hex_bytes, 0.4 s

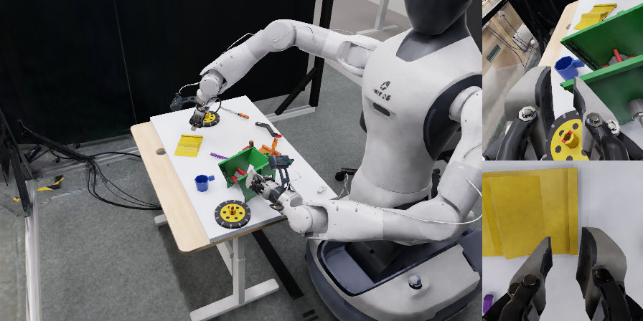R -199 908 1339, -37 92 9, 16 -3 99, 21. L 33 801 910, -63 2 77, 71 41 57, 15. Camera 971, 0 63 78, 100 0 0

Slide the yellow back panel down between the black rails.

84285C84F8078227CAD4A8037FC801800800800E34
